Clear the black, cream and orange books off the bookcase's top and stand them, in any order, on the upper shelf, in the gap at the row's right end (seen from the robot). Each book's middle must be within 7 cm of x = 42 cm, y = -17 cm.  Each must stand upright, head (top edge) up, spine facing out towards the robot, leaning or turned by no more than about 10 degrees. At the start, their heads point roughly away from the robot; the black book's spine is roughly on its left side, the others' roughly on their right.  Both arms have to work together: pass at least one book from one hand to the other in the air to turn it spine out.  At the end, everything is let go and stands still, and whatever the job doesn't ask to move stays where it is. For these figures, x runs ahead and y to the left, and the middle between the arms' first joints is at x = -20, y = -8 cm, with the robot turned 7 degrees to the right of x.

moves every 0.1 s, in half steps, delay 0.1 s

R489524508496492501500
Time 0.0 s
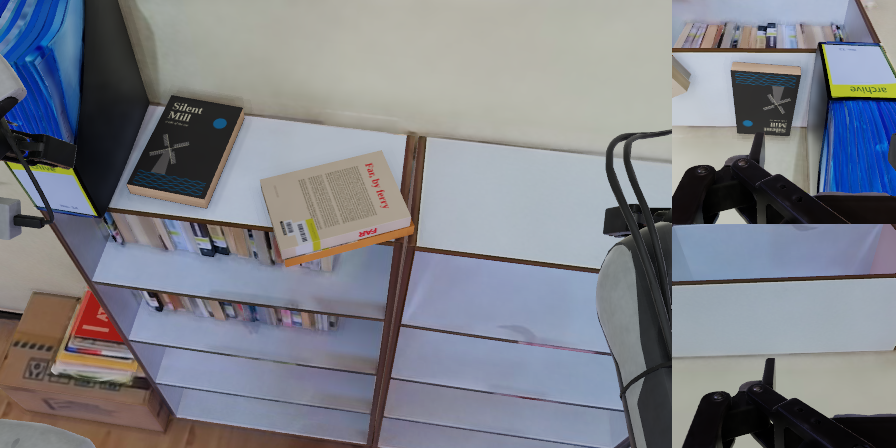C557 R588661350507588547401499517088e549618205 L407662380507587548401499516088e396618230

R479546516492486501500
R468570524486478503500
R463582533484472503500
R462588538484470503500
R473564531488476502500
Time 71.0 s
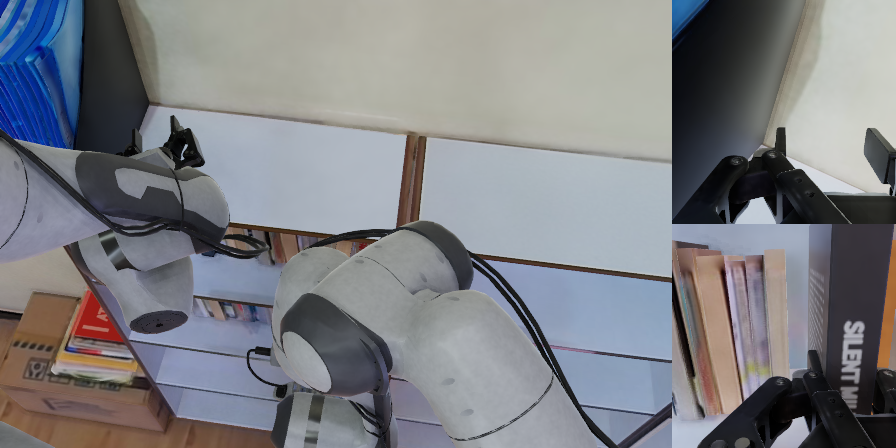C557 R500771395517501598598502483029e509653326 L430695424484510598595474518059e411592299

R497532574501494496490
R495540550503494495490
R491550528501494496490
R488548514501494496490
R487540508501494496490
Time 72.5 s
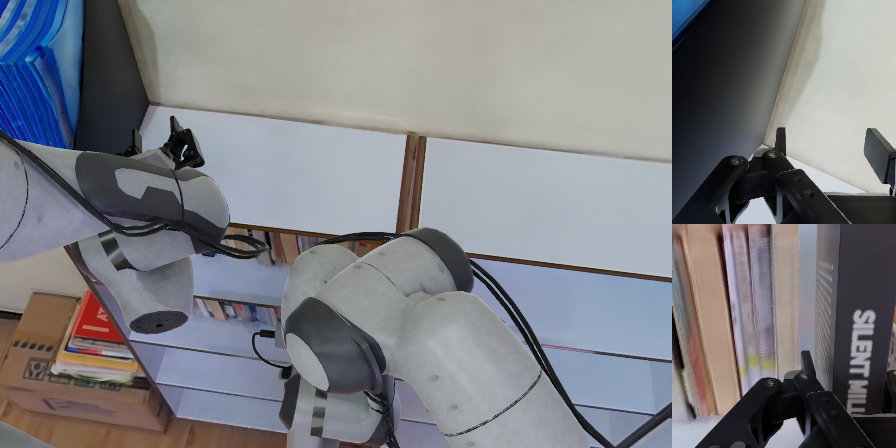C557 R500778404515500599599500485038e510660328 L430696424484510598595474518059e411592299

R500494500
R496494478
R494496456
R491496428
R488498403
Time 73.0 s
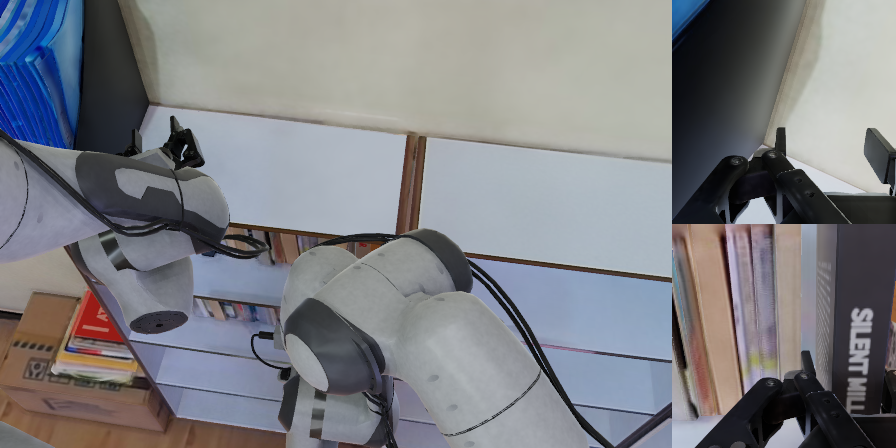C557 R499778402514499599599500486038e509661328 L430696424484510598595474518059e411592299

R493498408
R498522425
R504544446
R510548466
R512546479503506504500
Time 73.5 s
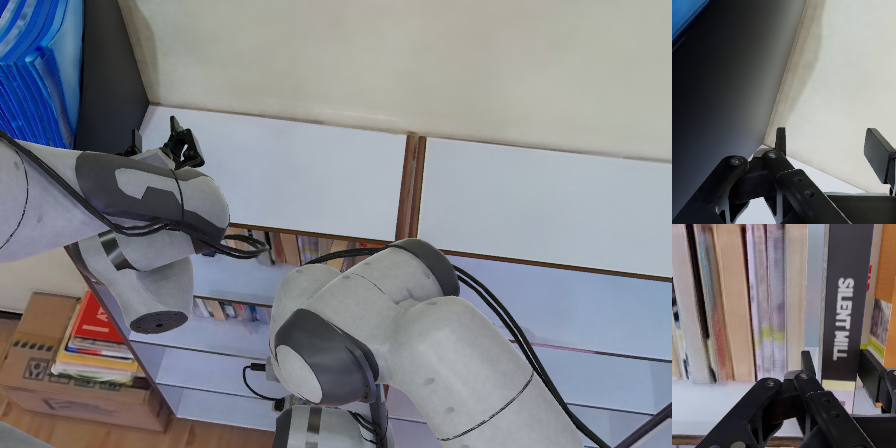C557 R496783390512501599599498488038e507663326 L430696424484510598595474518059e411592299

R510530488503506506462
R507516493503506506462
R505506493503506506466e483508485
R504500491503504506476e483500485
R506498491501504506486
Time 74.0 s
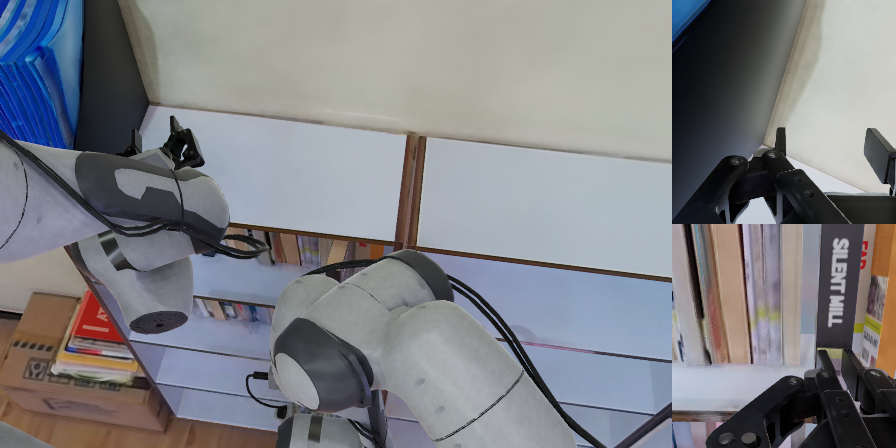C557 R497787389513500599599498487004e506668326 L430695424484510598595474518059e411592299

R506498491501504504500
R507498493
R503498495
hold
hold
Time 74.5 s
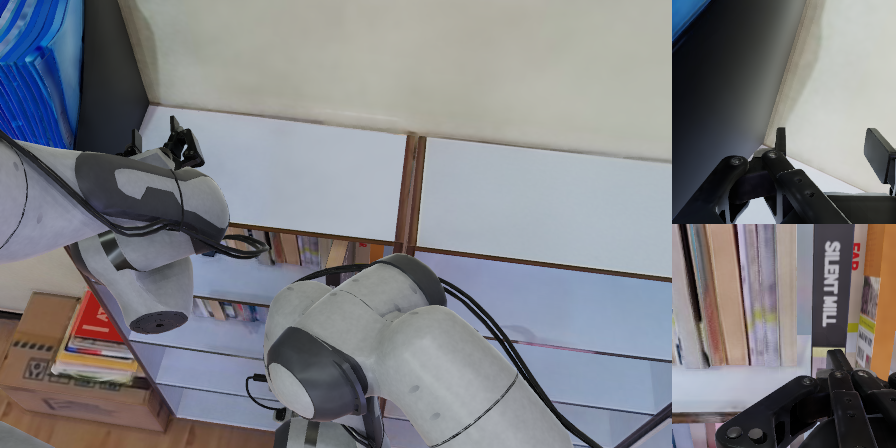C557 R497786388515499599599500485000e504668325 L430695424484510598595474518059e411592299

R503502504
R503502504
hold
R502500524
R506500544
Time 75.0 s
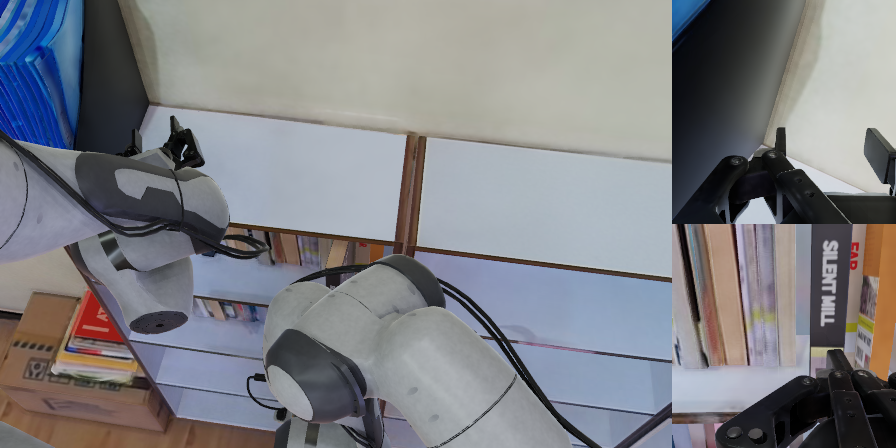C557 R498787388515500599599500485000e504668324 L430695424484510598595474518059e411592299

R509498570
R510498586
R510498596
R510500600
R509502582
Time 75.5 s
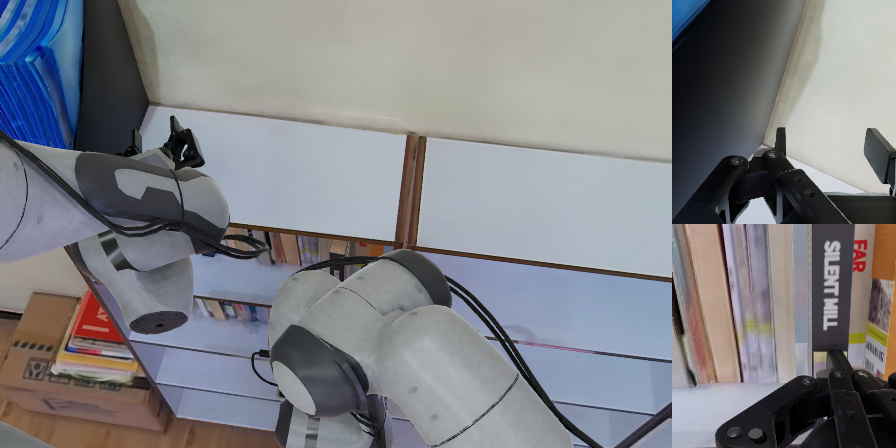C557 R500786401517499599599502483000e506668326 L430695424484510598595474518059e411592299

R505502560
R498504535499496494500
R493506518499496494500
R488502488499494494500
R485500462497494494500
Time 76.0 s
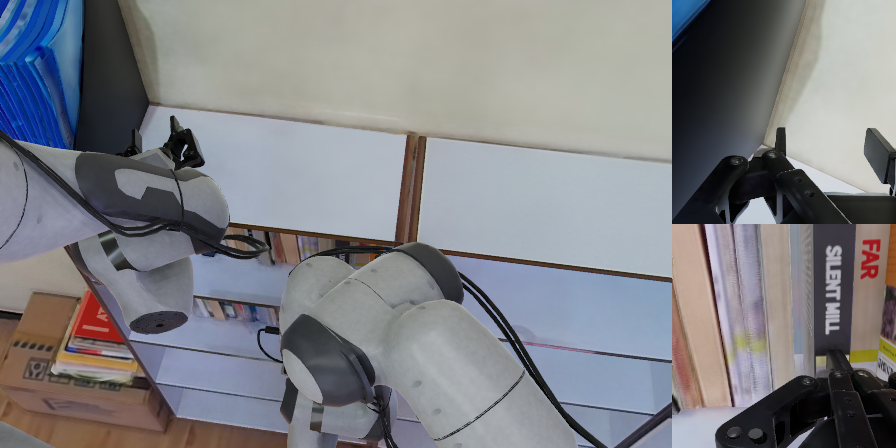C557 R502786408517499598598503483000e508668328 L430695424484510598595474518059e411592299

R480494435497494494500
R477486409499494494500e475480476
R479476398501496496500e470476471
R485460395503498495540
R489448396504498497540
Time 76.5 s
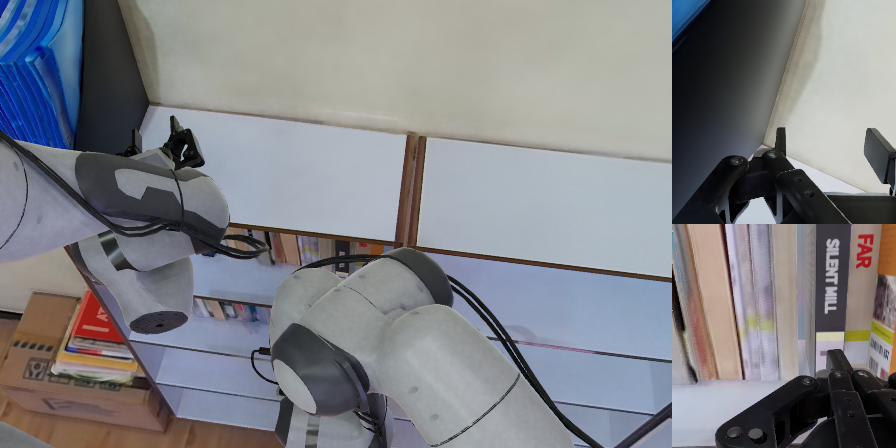C557 R498787395516501599599501484004e505667325 L430695424484510598595474518059e411592299

R495442405502498498540
R501448431502498500540
R503438430502500500539
R506430422502500500529
R503434426502500500520
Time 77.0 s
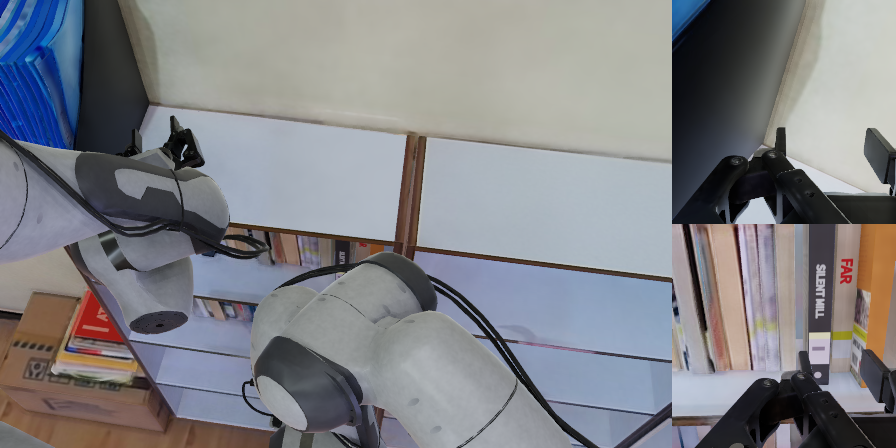C557 R497781382516501599599501484047e501662321 L430695424484510598595474518059e411592299

R500442437502498498510
R501454459
R502466479
R504474489
R505478493
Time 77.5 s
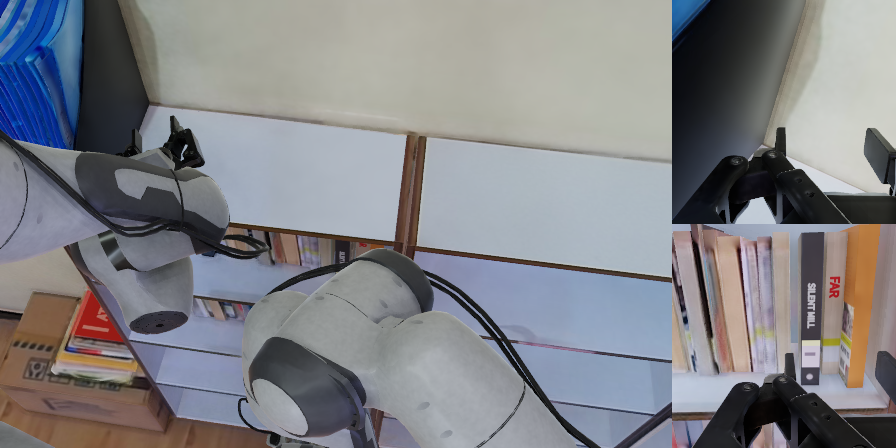C557 R497775374516501599599500484062e500656318 L430695424484510598595474518059e411592299

R503480493
R503480493
R503484493
R501488494
R502494498
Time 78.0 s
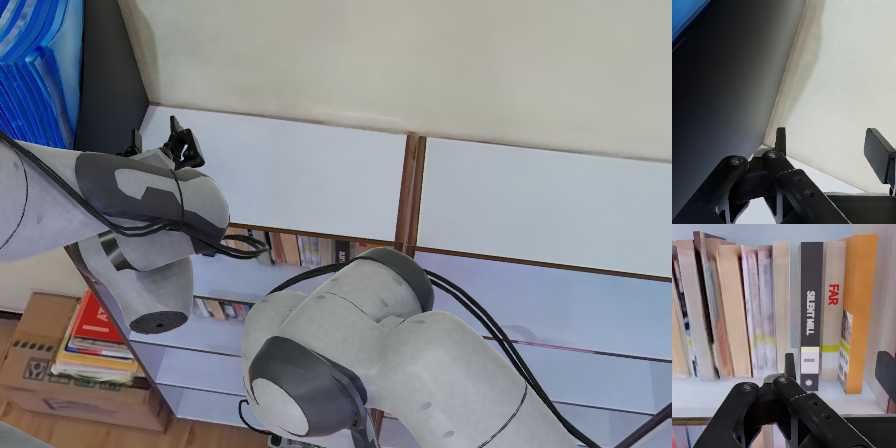C557 R497773373515500599599500485062e500655318 L430695424484510598595474518059e411592299

hold
hold
hold
hold
R498504498
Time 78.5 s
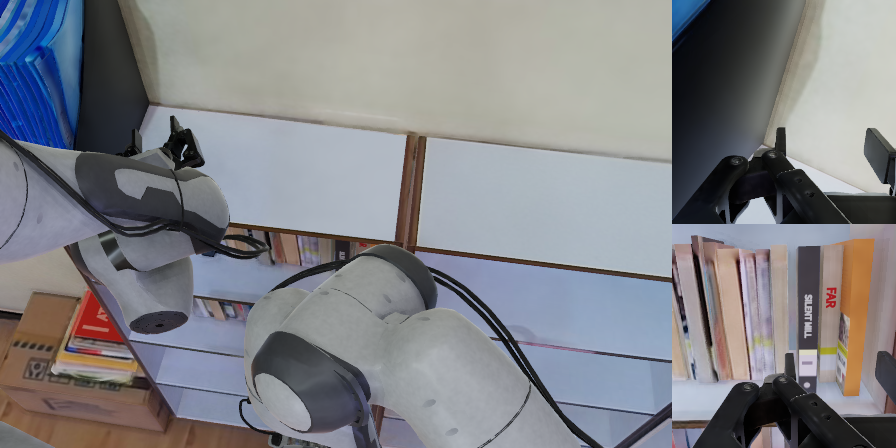C557 R497772374516500599599500484062e501655319 L430695424484510598595474518059e411592299

R496502499
R498502498
R498502500
hold
hold
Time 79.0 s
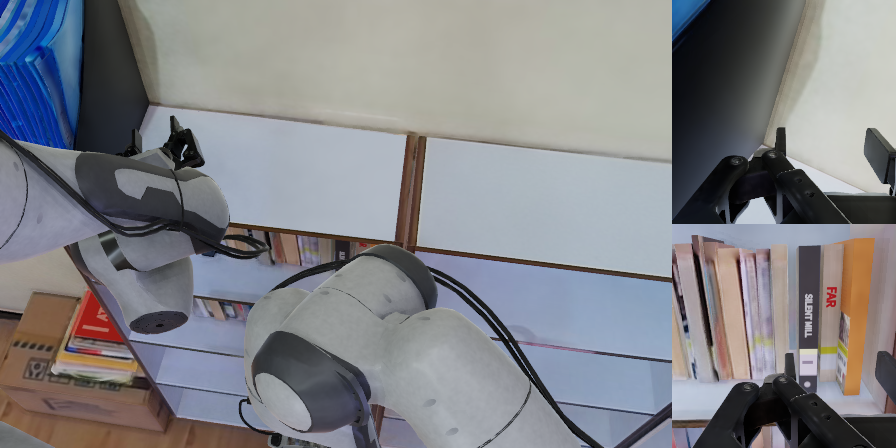C557 R497773373516500599599500484062e501655319 L430695424484510598595474518059e411592299

hold
hold
hold
hold
hold
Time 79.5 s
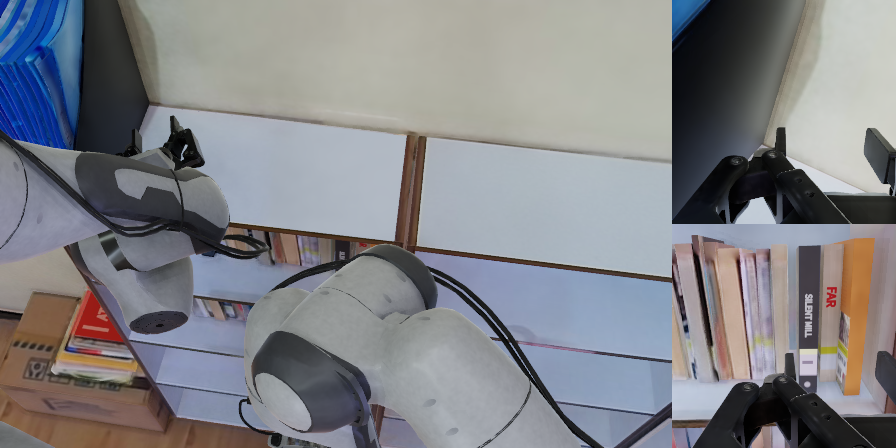C557 R497773373516500599599500484062e501655319 L430695424484510598595474518059e411592299

hold
hold
hold
hold
hold
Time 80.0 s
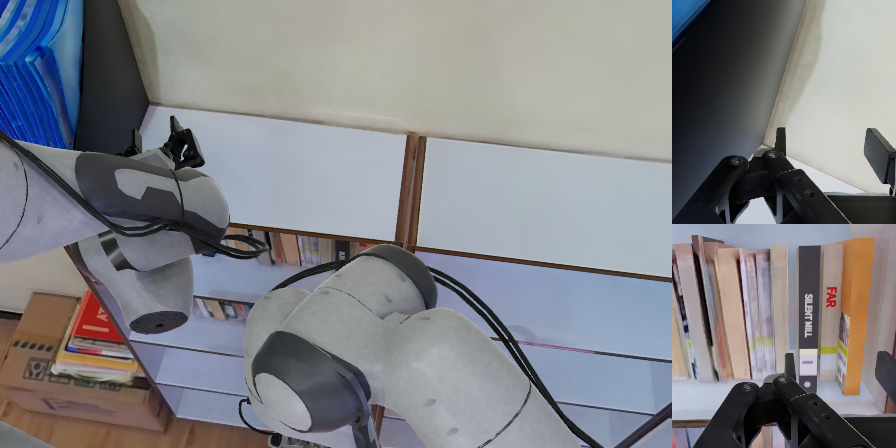C557 R497773373516500599599500484062e501655319 L430695424484510598595474518059e411592299

done
